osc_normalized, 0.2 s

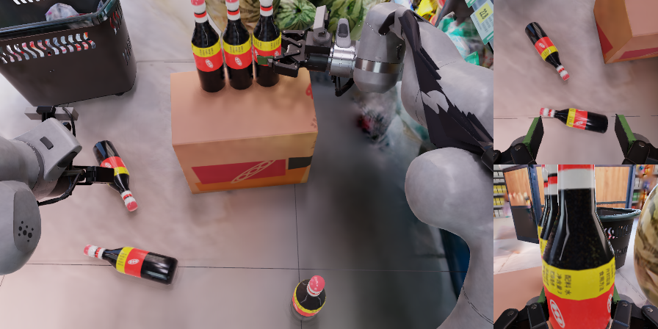R 722 16 370, 18 98 1, 98 -18 0, 65. L 345 360 378, 46 -1 -89, 1 -100 2, 88. Camera 3 4 987, 52 6 -85, 3 -100 -5

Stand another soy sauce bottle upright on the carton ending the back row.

[-0.002, 0.001, 0.000, 0.000, 0.000, 0.000, 0.28, 0.000, 0.000, 0.000, 0.000, 0.000, 0.000, -1.00]
